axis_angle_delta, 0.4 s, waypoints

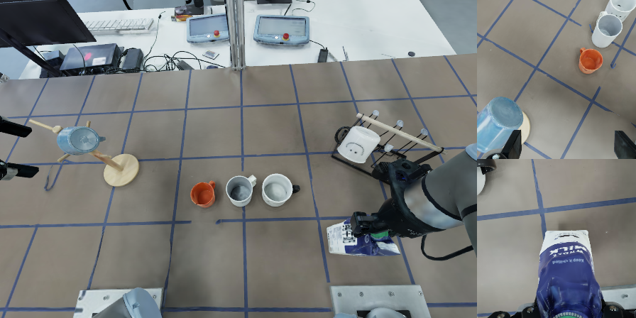R 254 -288 194, -17 6 -98, -11 -99 -5, 45. L 385 356 403, 17 -29 -94, -86 -51 1, 87. Camera 224 -15 697, 41 4 -91, -2 -100 -5

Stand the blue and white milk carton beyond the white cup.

right position: 15.1 3.1 5.2; rotation: -0.22 -0.94 -0.27 0.1; gripper: 0.5
left position: 0.0 0.0 0.0
